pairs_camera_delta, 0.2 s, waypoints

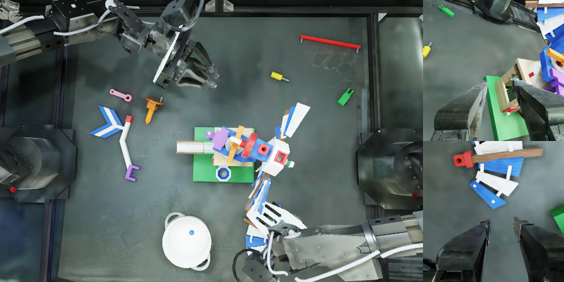R 155 172 605, 10 7 99, -80 -58 12, 23. L 3 -127 536, 85 43 31, -20 80 -56, 28. Camera 694, -2 -9 -100

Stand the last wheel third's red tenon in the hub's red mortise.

R: position x=-9 y=+5 z=-6 rotation rx=-0.4 ry=+0.5 rz=+12.0 grip=+1 | L: position x=+0 y=+0 z=+0 grip=+1
